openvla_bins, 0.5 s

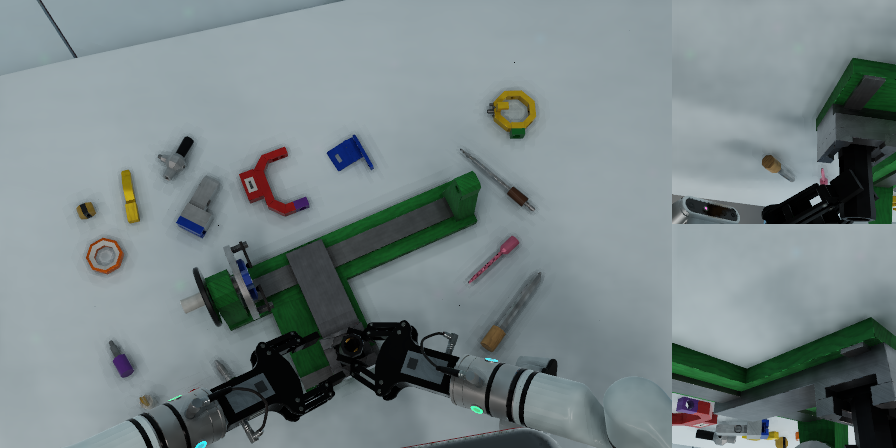R 22 146 980, -82 -17 55, -35 90 -26, 26. L -19 154 934, 77 -29 57, -53 -78 32, 46. Camera 1063, 0 -27 -96

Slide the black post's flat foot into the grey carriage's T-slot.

125 129 128 128 128 128 0 128 128 128 128 128 128 190
